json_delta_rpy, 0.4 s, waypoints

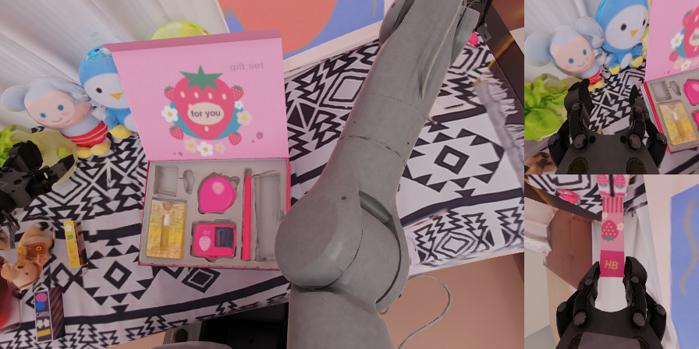R 703 -420 156, 71 -34 -61, 42 91 -2, 41. L 381 299 188, 79 -16 -59, -20 -98 0, 65. Camera 246 -201 705, 20 17 -96, 5 -99 -16

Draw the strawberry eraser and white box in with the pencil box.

{"right": {"position": {"x": -53.6, "y": 33.0, "z": 1.9}, "rotation": {"roll": 1.2, "pitch": 1.7, "yaw": -1.6}, "grip": 0.00}, "left": {"position": {"x": 0.2, "y": 0.1, "z": 0.2}, "grip": 0.55}}
